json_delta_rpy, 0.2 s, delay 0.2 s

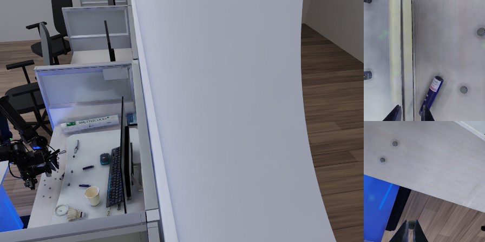R 300 -191 150, -2 -1 -100, 37 -93 0, 7. L 361 3 78, 48 -36 -80, -86 -2 -51, 20. Camera 874 -1278 1305, 13 79 -60, 99 -16 0

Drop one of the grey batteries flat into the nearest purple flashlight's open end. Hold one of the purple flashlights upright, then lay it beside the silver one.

{"right": {"grip": 0.00}, "left": {"position": {"x": 1.0, "y": -1.1, "z": -5.7}, "rotation": {"roll": 4.9, "pitch": 1.5, "yaw": -3.7}}}
